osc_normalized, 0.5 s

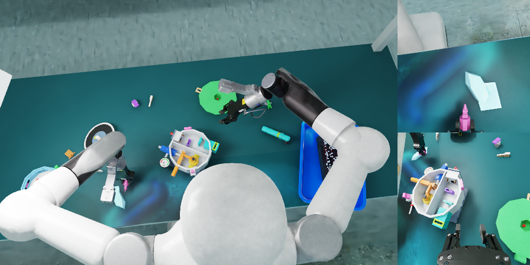R 485 -73 175, -4 67 -74, 97 -13 -18, 39. L 290 341 50, -25 4 -97, 14 99 0, 19. Camera 8 51 1260, 36 -2 -93, -9 -100 -1

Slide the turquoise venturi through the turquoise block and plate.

[-0.118, -0.392, -0.100, 0.073, -0.097, -0.185, -0.15, 0.005, -0.007, 0.083, -0.004, -0.006, 0.001, 1.00]
